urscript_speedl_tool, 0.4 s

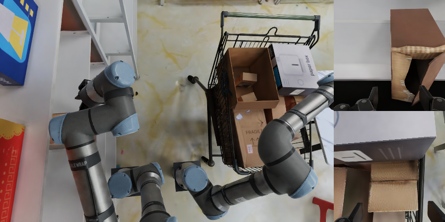R 829 984 316, -18 96 20, 98 19 -3, 88. L -290 725 213, -64 77 -7, 11 0 -99, 60. Camera 1863, 5 96 26, 100 -5 0

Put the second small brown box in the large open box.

speedl(in_tool([-0.018, -0.002, 0.033, 0.02, 0.02, 0.00]), a=5) # right
rq_move(0) # right
speedl(in_tool([0.000, 0.000, 0.000, 0.00, 0.00, 0.00]), a=5) # left
rq_move(81) # left
